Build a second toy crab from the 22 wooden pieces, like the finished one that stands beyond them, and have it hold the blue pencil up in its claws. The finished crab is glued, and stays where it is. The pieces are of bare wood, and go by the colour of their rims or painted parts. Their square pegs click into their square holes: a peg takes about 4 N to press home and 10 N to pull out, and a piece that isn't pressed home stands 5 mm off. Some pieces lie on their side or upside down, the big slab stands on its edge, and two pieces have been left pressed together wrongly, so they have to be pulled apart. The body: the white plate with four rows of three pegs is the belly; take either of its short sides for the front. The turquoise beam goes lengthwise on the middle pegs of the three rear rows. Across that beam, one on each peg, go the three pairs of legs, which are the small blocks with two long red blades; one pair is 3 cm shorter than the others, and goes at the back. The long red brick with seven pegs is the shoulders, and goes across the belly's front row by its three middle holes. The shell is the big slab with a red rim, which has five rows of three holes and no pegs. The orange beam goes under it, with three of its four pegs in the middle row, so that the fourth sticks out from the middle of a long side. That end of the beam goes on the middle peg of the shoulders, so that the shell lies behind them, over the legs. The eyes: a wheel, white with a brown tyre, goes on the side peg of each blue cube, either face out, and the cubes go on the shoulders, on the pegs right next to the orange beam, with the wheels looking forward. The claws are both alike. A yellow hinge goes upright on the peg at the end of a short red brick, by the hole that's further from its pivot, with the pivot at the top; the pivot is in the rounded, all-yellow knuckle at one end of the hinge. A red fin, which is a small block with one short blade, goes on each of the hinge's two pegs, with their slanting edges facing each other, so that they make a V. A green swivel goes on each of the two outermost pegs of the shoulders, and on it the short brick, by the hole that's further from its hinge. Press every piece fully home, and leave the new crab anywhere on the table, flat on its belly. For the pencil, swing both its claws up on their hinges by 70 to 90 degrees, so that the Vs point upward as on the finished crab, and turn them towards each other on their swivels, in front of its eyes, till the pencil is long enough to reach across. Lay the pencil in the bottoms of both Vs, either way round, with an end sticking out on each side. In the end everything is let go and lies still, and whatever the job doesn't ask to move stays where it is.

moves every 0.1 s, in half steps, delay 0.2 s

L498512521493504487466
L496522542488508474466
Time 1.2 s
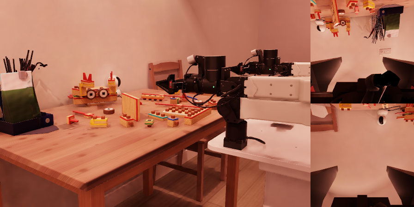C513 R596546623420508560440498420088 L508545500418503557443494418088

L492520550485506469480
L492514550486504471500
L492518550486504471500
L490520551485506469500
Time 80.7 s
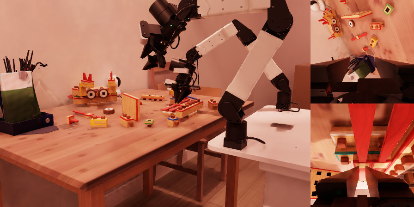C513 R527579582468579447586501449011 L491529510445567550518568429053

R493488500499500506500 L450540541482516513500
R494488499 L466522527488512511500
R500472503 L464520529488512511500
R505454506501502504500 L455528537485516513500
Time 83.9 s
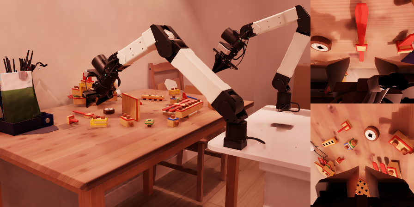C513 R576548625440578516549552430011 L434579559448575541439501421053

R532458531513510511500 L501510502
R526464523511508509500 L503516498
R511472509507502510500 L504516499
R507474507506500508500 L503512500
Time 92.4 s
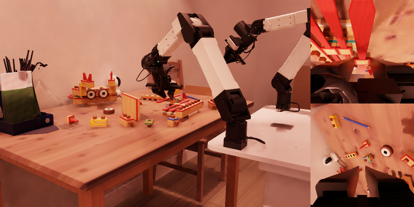C513 R589539636440571536536564433011 L516576583530576557412500547031

L504500499
hold
hold
hold
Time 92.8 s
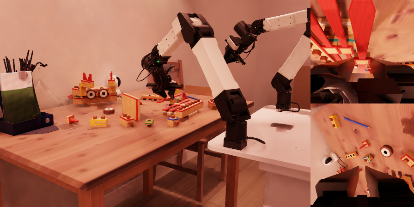C513 R589539636440571536536564433011 L517575583531576557412501547031

hold
L500510500
L502516499
L502516499
L501510502
L500506503
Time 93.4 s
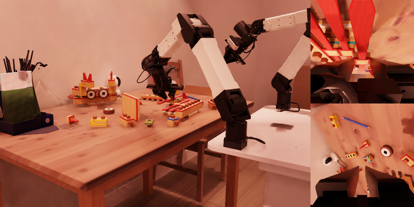C513 R589539636440571536536564433011 L517578583532576557412502547031

L501506502
L500506500
L500506500
L498504501
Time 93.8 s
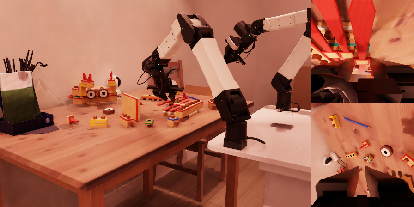C513 R589539636440571536536564433011 L517578583532576557412501548031

L498506501
L498506501
L498506501
L498508501
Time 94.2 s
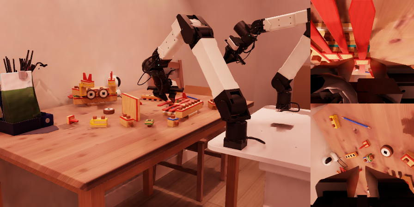C513 R589539636440571536536564433011 L517579583532576557412501548031

L497510500
L499512498
L499512498
L499512498
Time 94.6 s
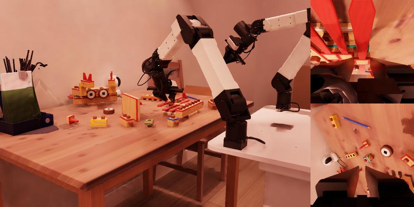C513 R589539636440571536536564433011 L517579583532575558412501548031

L499510498
L499510498
L499512498
L499512498
L499510498
L498510497
L498510497
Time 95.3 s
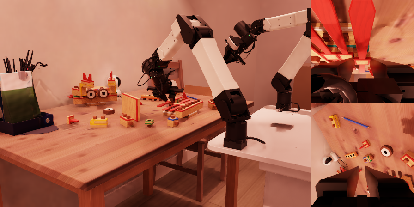C513 R589539636440571536536564433011 L517579583532575558412501548031

L498510497
L498510497
L498508497
L498508497
L498508497
L498508497
L498508497
L498498497
L498488497
L499486496
L496484495
L496486498500500500490
L497486500
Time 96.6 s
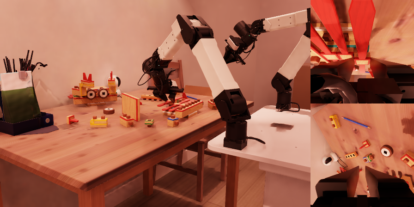C513 R589539636440571536536564433011 L517579583531576557412500548031

L500490500
L500492500
L500494500
L502494499
L502496499
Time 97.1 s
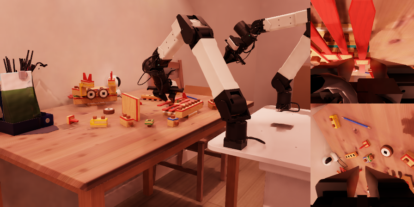C513 R589539636440571536536564433011 L517579583531576556412501548031

hold
L499498498
L499500498
L499502498
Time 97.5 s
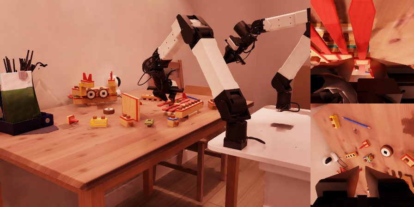C513 R589539636440571536536564433011 L517579583531576557412500548031

L499506498
L499508498
L498510497
L498508497
L499508498
L499508498
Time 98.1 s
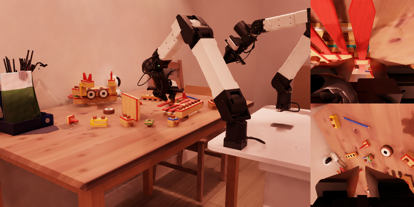C513 R589539636440571536536564433011 L517579583532575558412501548031

L498508497
L498508497
L499508498
L499508498
L498508497
L499508498
L499508498
L498508497
L498508497
L499508498
L499498498
L498488497
L498486497
L498484497
L496486498
L499486498
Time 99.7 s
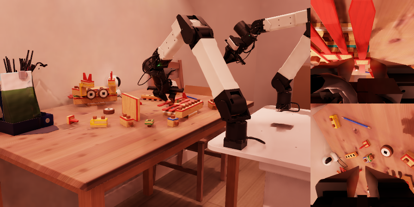C513 R589539636440571536536564433011 L517579583531576557412500548031

L500490500
L500492500
L500492500
L502494499
L500496497
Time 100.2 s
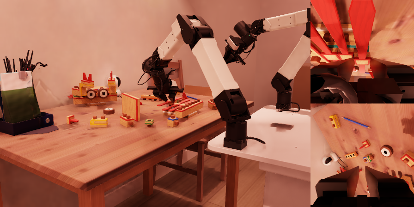C513 R589539636440571536536564433011 L517579583531577556412501548031

L500496497
L500498497
L499500498
L499502498
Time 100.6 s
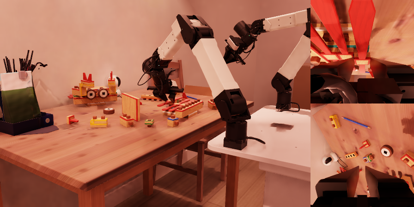C513 R589539636440571536536564433011 L517579583531576557412500548031

L499504498
L499506498
L498508497
L498508497
L498508497
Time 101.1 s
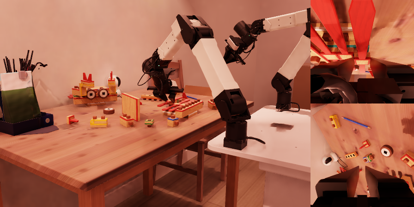C513 R589539636440571536536564433011 L517579583532575558412500548031

L498508497
L498508497
L498508497
L499508496
L498508497
L498508497
L498508497
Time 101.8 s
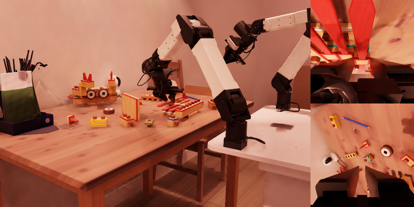C513 R589539636440571536536564433011 L517579583532575558412501548031

L498508497
L498508497
L498508497
L498508497
L498498497
L499488496
L499486498
L498484501
L498484501
L500486500
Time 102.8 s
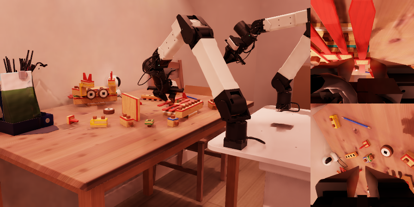C513 R589539636440571536536564433011 L517579583531576557412500548031

L500490500
L500492500
L501492502
L500494500
